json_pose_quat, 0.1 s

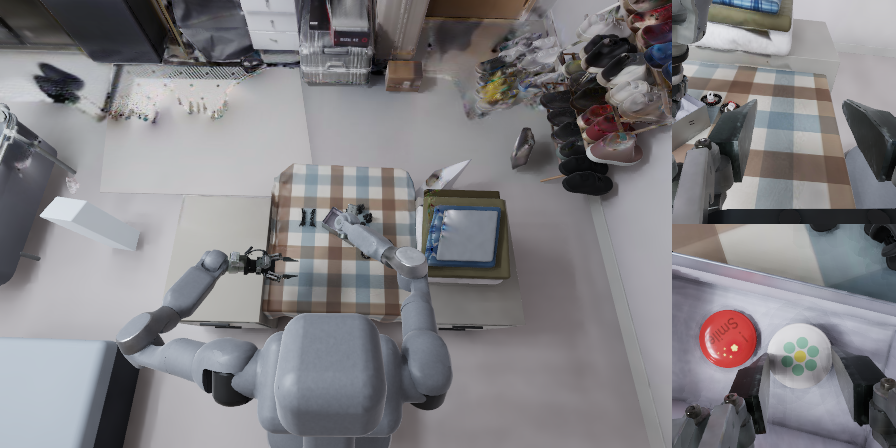R 594 -67 29, 29 -6 -96, -20 -98 0, 43. L 337 148 272, 3 -96 -26, -100 -5 8, 57. Camera 63 1 1528, 34 0 -94, 3 -100 1
{"right": {"position": [0.594, -0.067, 0.029], "rotation": [0.014, 0.984, -0.101, 0.147], "gripper": 0.043}, "left": {"position": [0.337, 0.148, 0.272], "rotation": [0.440, 0.591, -0.531, 0.418], "gripper": 0.057}}

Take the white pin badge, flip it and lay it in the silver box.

{"right": {"position": [0.592, -0.068, 0.021], "rotation": [0.016, 0.984, -0.100, 0.145], "gripper": 0.033}, "left": {"rotation": [0.441, 0.591, -0.530, 0.418], "gripper": 0.058}}
